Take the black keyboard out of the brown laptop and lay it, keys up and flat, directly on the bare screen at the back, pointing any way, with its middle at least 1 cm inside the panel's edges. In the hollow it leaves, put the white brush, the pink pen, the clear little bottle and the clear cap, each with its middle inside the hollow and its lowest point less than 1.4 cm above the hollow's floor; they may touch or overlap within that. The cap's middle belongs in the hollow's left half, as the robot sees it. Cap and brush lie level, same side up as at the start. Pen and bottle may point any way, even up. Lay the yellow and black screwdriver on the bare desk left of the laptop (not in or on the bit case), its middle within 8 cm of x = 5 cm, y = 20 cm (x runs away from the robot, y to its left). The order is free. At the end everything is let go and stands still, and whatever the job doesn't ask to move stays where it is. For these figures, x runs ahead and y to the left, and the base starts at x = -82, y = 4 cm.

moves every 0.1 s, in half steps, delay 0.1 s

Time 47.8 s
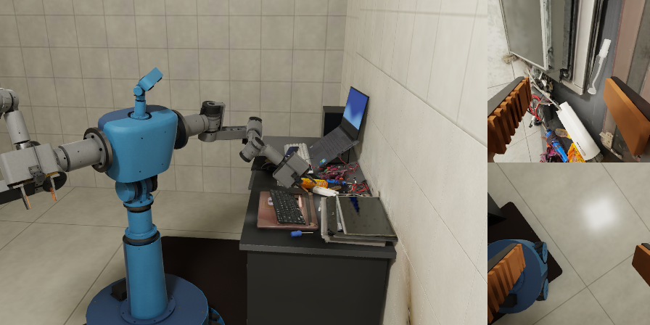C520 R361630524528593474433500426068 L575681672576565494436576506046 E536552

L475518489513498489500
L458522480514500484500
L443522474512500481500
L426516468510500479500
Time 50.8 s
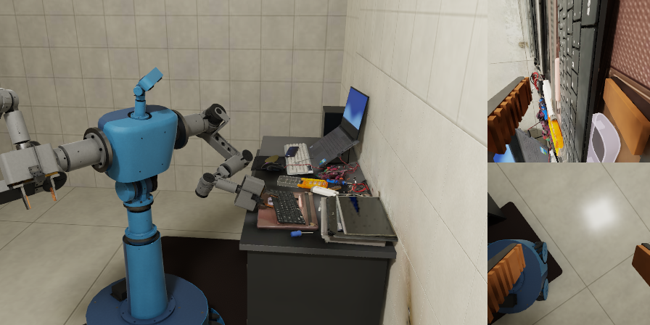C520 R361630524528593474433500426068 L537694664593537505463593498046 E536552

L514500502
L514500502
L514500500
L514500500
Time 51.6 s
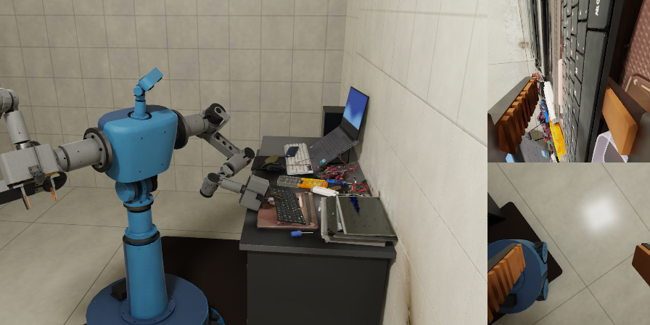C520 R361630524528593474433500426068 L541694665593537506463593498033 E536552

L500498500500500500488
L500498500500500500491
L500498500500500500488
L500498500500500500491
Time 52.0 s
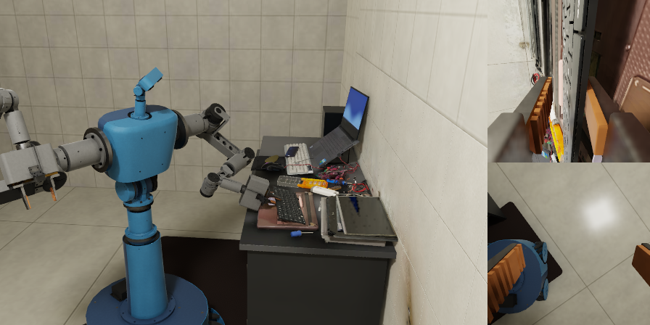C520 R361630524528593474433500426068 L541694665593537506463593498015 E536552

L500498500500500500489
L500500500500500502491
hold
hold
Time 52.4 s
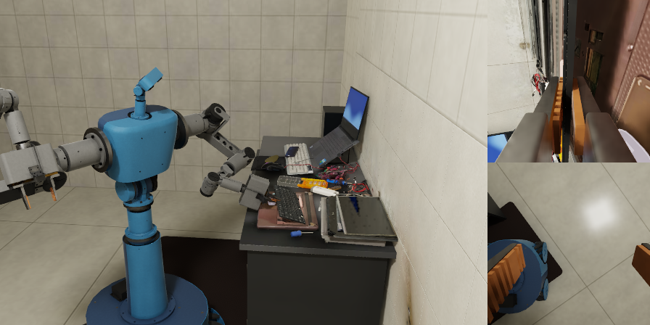C520 R361630524528593474433500426068 L541693665593537506463593499005 E536552

L500490500
L500478500
L500474498
L502476498
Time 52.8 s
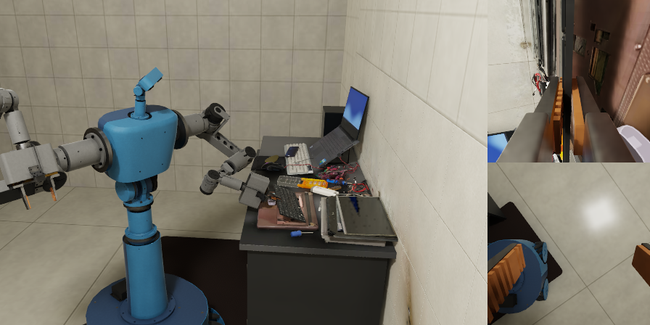C520 R361630524528593474433500426068 L541691665592538506462592498004 E536552

L506476497
L506476499
L508476497
L512478497
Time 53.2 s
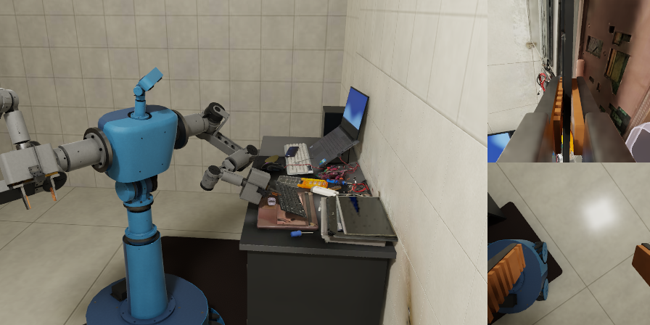C520 R361630524528593474433500426068 L542685664592538506462592498004 E536552

L513478495
L513478495
L513478495
L514478497
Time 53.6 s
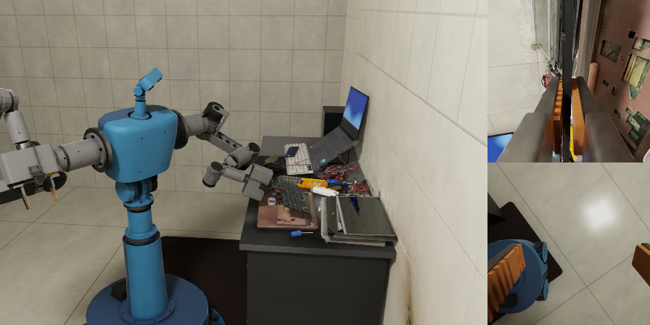C520 R361630524528593474433500426068 L544681663592538506462592498004 E536552

L514478497
L513480495
L515480494
L515478494
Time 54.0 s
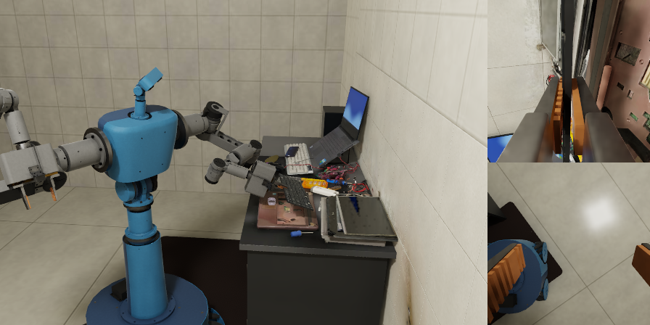C520 R361630524528593474433500426068 L547677662592538506462593498004 E536552

L513478495
L513480495
L513480495
L513478495
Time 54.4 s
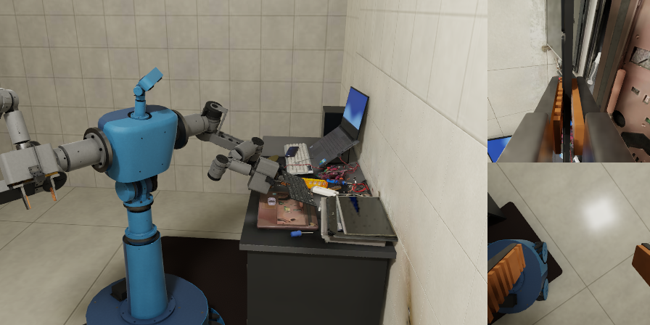C520 R361630524528593474433500426068 L550673661592538506462593498004 E536552

L513478495
L513480495
L508488497
L504496500
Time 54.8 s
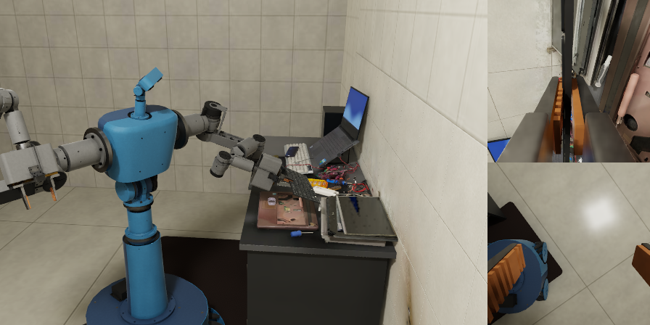C520 R361630524528593474433500426068 L553669660592538506462593498004 E536552

hold
hold
hold
L504502496
L518508484500502500496
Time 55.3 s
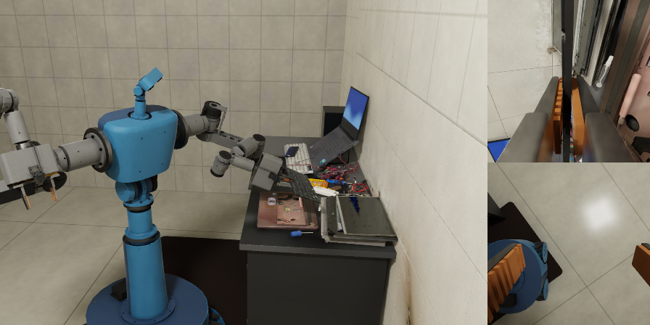C520 R361630524528593474433500426068 L553669660592538506462592498004 E536552

L537516468502504502496
L554522456502506502496
L569524450502508502496
L583526447502510504496
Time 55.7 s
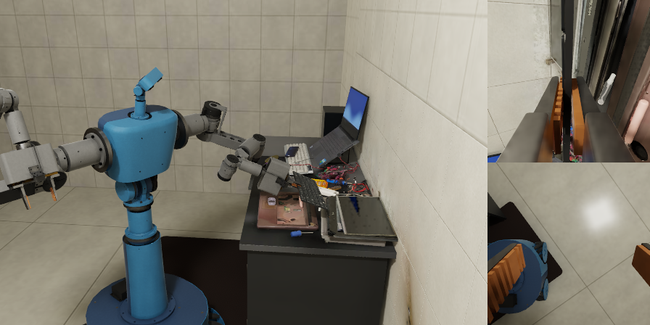C520 R361630524528593474433500426068 L564673651592539502461592501004 E536552

L593526448500510504496
L599522451500508502496
L604516457500508502496
L603510463498510502496
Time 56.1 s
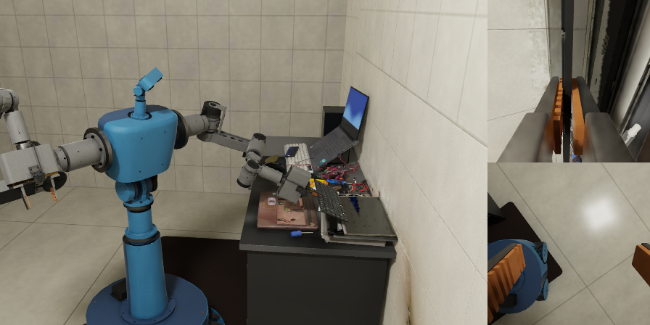C520 R361630524528593474433500426068 L585678641591542496459591504004 E536552

L596504474496508500496
L585500483498508500496
L569498489498506500496
L553496492498504500496
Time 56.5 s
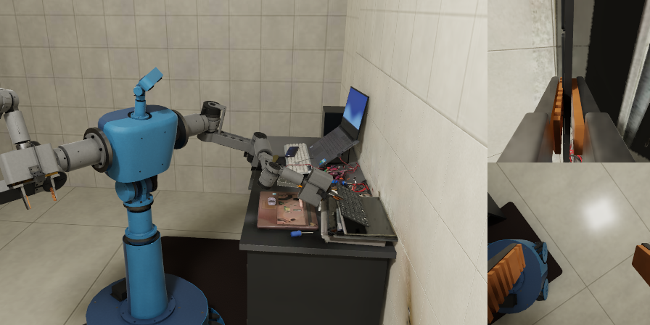C520 R361630524528593474433500426068 L604679637590542490458591505004 E536552

L532498495
L510500499
L500500500
hold
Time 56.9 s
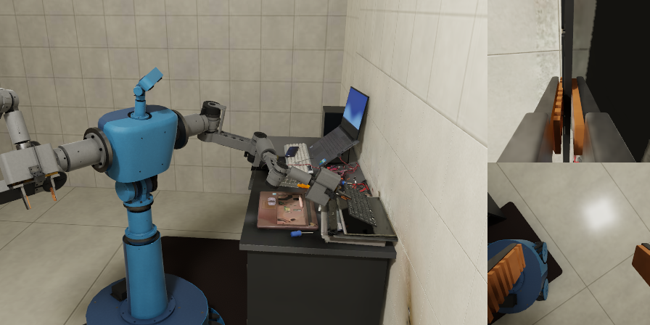C520 R361630524528593474433500426068 L607679636590542489458591505004 E536552

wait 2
L500508500500500498514
L500518500500500498510
L500516500
L500508500
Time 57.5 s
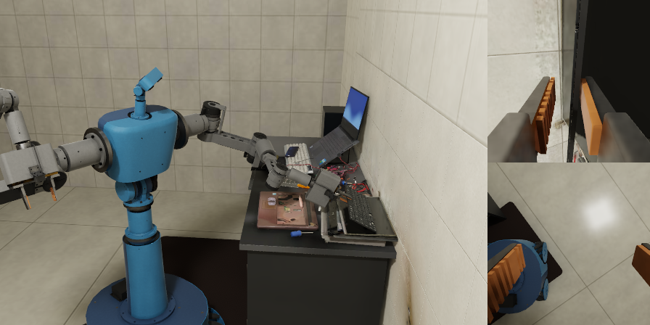C520 R361630524528593474433500426068 L608680636591541489460591505015 E536552

L500506500
L500506500
L500510500500500502508
L498514500500500502508
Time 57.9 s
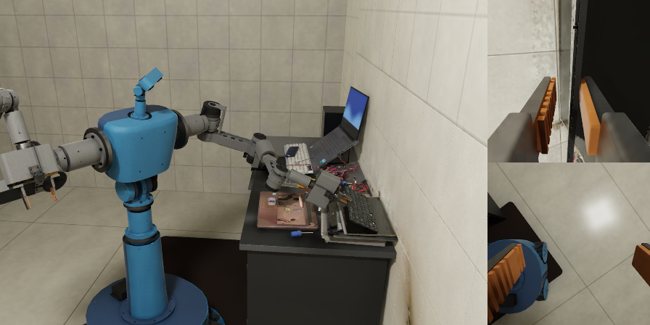C520 R361630524528593474433500426068 L608681636591541489460591505017 E536552

L498516500
L496516500
L496516500
L498516500
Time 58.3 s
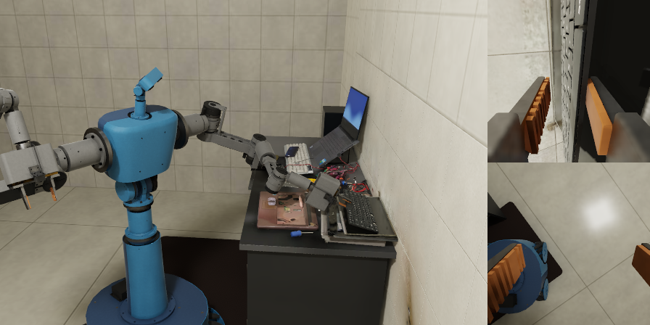C520 R361630524528593474433500426068 L607684636590541489459591505021 E536552

L498516500
L498516500
L496516500
L496514500
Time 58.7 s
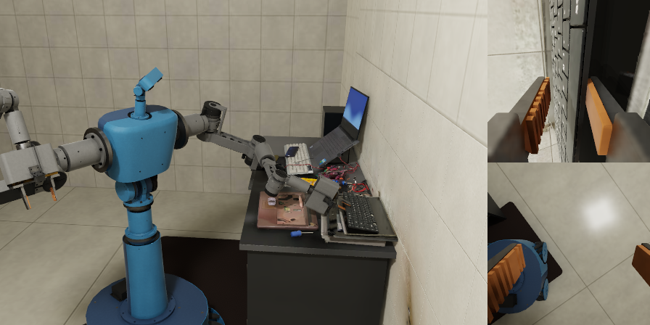C520 R361630524528593474433500426068 L607688636590541489459591505021 E536552

L492508501
L486502501
L484498502
L484498504
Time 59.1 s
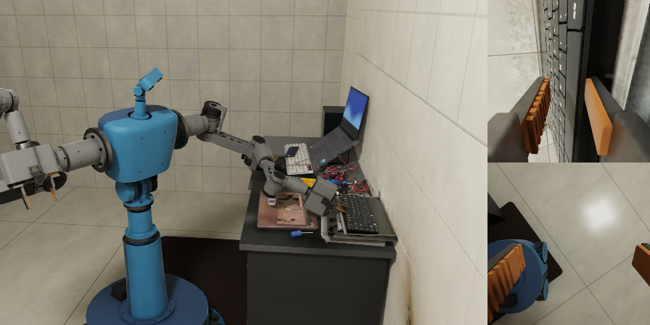C520 R361630524528593474433500426068 L604688636590541489459591505021 E536552

L484500504
L484500502
L482498502
L482494502
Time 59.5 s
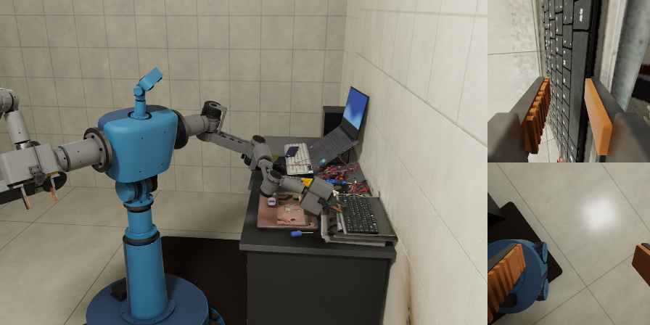C520 R361630524528593474433500426068 L601688636590541489459591505021 E536552

L486488503
L490482503
L490480505501498506536
L493480507501496514536
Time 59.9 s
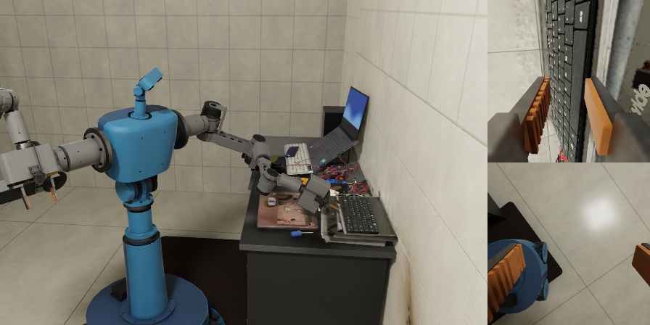C520 R361630524528593474433500426068 L598685637590543489457590505045 E536552

L495480509500494522512
L495480511501494526500
L493480513501492528500
L493480511501492528500
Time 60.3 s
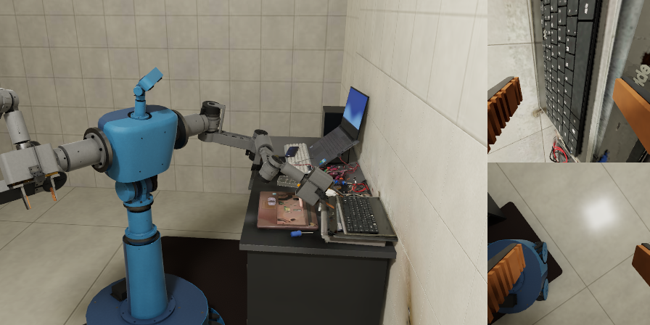C520 R361630524528593474433500426068 L597682639582557493443582504058 E536552

L495478511501492528500
L495478511501492528500
L497488506500496516500
L498496500
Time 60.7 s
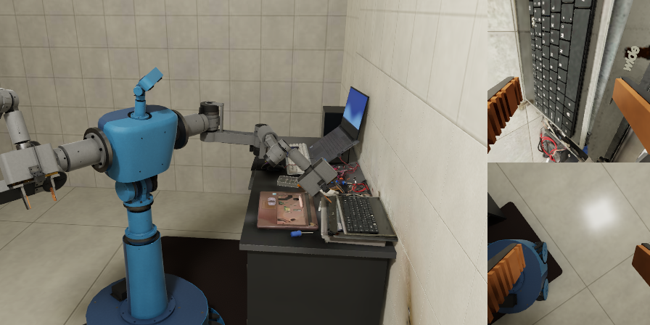C520 R361630524528593474433500426068 L596677641570571498429570501058 E536552

hold
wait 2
L505504512500496502500
L521514544499486510500
L535524585496472519500
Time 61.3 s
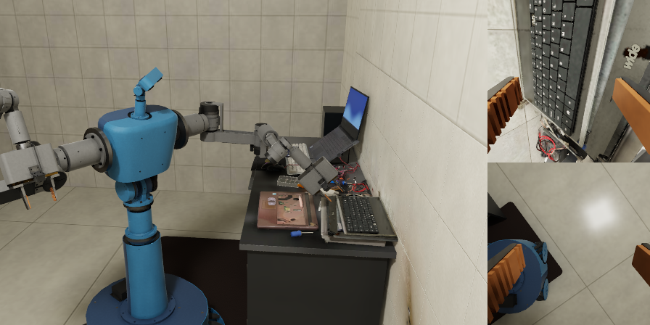C520 R361629524528593474433500426068 L596678643568573499427568499058 E536552

L541532620491460527500
L539536641486454534500
L530536650480448536500
L518532647474444537500
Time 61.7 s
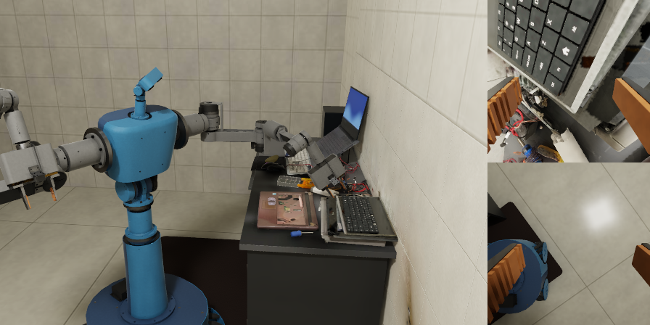C520 R361629524528593474433500426068 L604685669549587510418550471058 E536552

L506524634468446536500
L501516617463450532500
L496508595465454528500
L496502571468462522500
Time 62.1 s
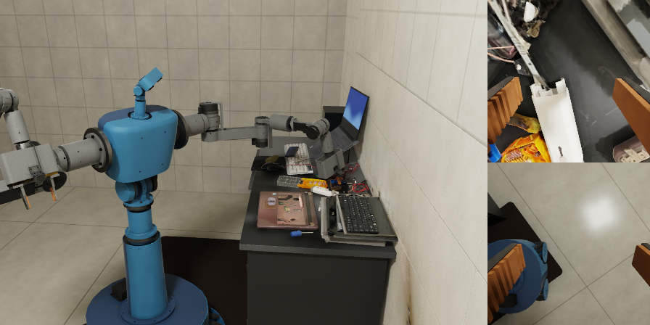C520 R361629524528593474433500426068 L605690698520598500431514429058 E536552

L497498549473472515500
L499496528483484508500
L499498510494494503500
hold
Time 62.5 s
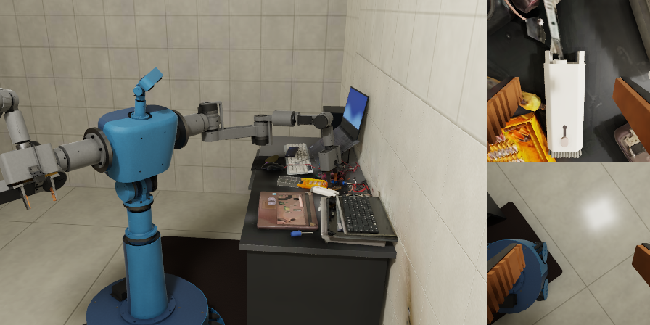C520 R361630524528593474433500426068 L605690705514598489441500420058 E536552

hold
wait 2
L500512502
L498522504
L498526504
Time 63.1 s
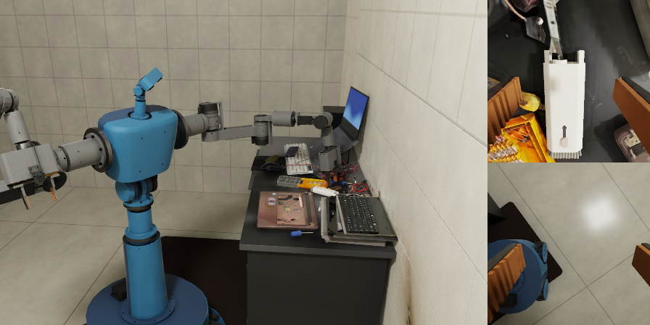C520 R361630524528593474433500426068 L605691705514598489440500420058 E536552

L498528504
L498528502
L498526504
L498526504
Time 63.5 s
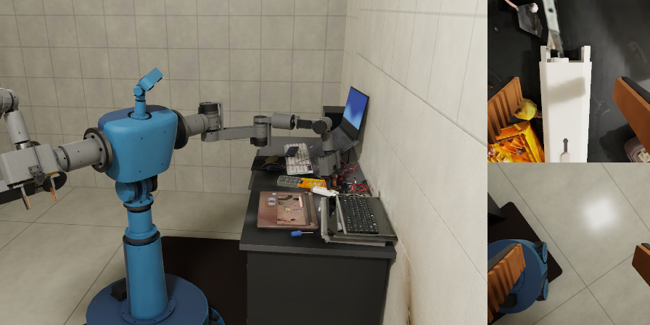C520 R361630524528593474433500426068 L605696706514598489440500420058 E536552

L500528502
L500526500
L500524500
L500518500
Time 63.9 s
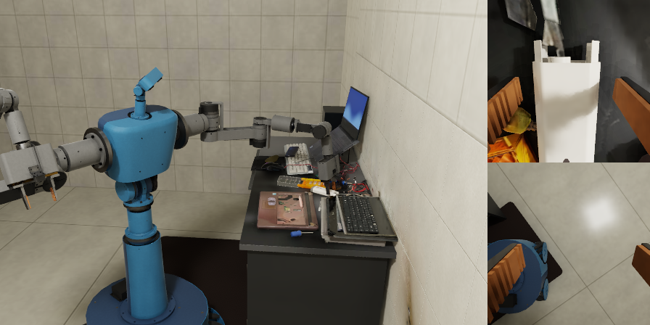C520 R361630524528593474433500426068 L605702706514598489441500419058 E536552

L500514500
L500508500500500500493
L500502500500500500493
L500500500500500500486
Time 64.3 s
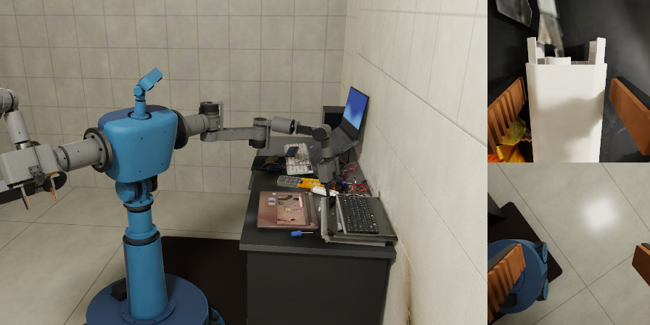C520 R361630524528593474433500426068 L605704706514598490441500419052 E536552

L500500500498500500486
L500500500500500500486
L500500500500500500493
L500500500500500500493
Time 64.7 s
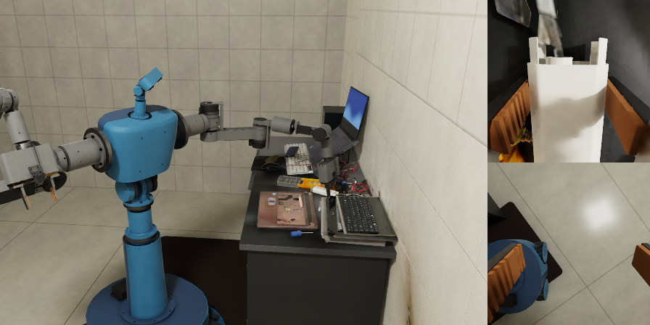C520 R361630524528593474433500426068 L605704706514598489440500420042 E536552

L500490500500500500493
L500478500
L500474500
L500476500
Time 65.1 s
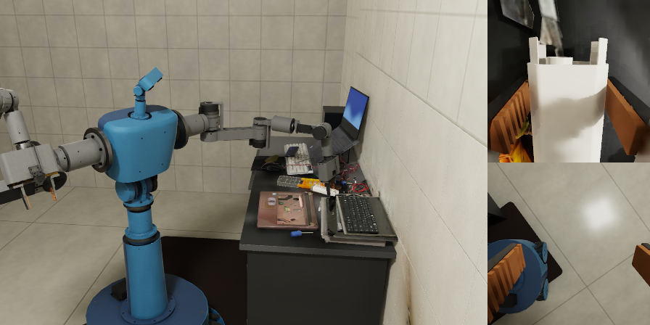C520 R361629524528593474433500426068 L604701706514598489440500420042 E536552

L500474500
L500474500
L500474500
L500476500
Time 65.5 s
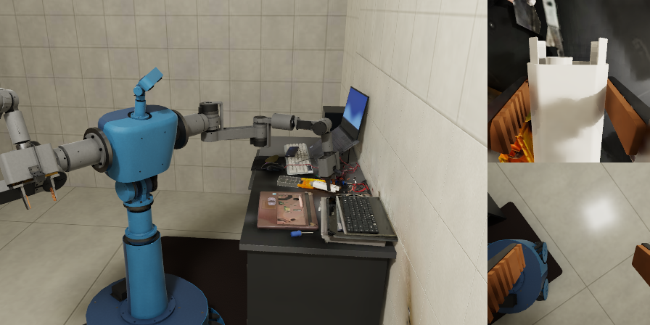C520 R361629524528593474433500426068 L604696706514598489440500420042 E536552

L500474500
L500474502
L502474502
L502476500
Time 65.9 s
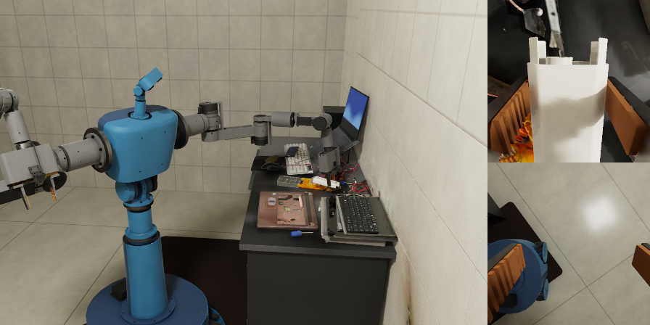C520 R361629524528593474433500426068 L604691706514598489440500420042 E536552

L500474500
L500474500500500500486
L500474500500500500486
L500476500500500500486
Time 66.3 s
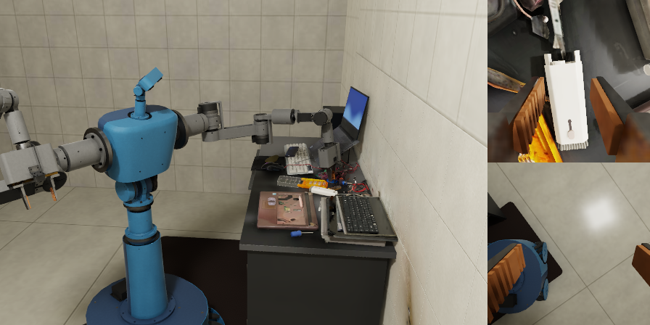C520 R361629524528593474433500426068 L604686706514598489441499420025 E536552

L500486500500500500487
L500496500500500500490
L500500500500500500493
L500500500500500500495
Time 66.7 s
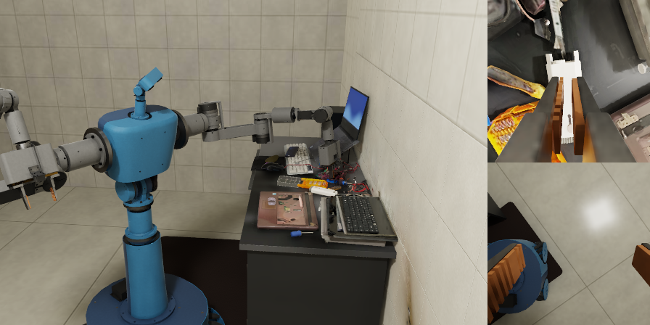C520 R361629524528593474433500426068 L604683706514598489441499420002 E536552

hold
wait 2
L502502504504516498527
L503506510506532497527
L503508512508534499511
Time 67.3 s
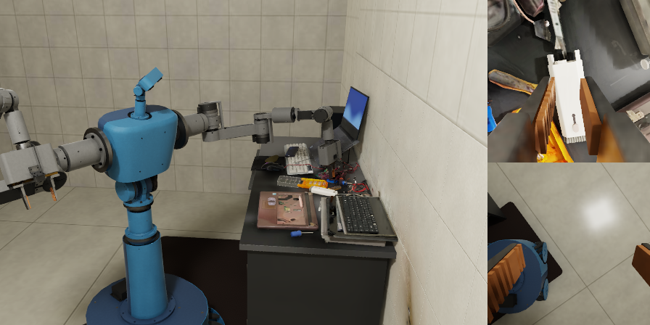C520 R361629524528593474433500426068 L605683707514598489434502425021 E536552

L503508510508534497500
L503508508508534497500
L503508512508534499500
L503508510508534499500
